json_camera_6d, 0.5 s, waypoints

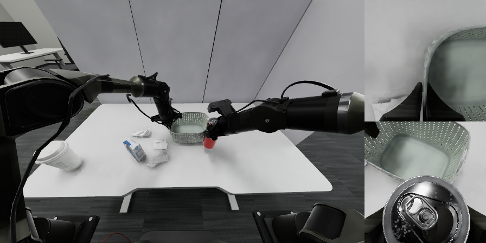R 122 36 422, -30 23 93, 86 -35 37, 55. L -66 26 532, 10 65 75, 99 -12 -3, 2. Camera 453, 0 -73 -69
{"right": {"position": [0.122, 0.036, 0.422], "rotation": [-0.407, -0.909, 0.093, 0.862, -0.348, 0.367], "gripper": 0.055}, "left": {"position": [-0.066, 0.026, 0.532], "rotation": [-0.072, -0.751, 0.657, 0.993, -0.119, -0.027], "gripper": 0.002}}

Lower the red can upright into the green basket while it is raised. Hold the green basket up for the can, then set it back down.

{"right": {"position": [0.123, -0.013, 0.374], "rotation": [-0.408, -0.909, 0.090, 0.861, -0.349, 0.371], "gripper": 0.049}, "left": {"position": [-0.066, 0.001, 0.509], "rotation": [-0.074, -0.757, 0.649, 0.992, -0.120, -0.027], "gripper": 0.000}}
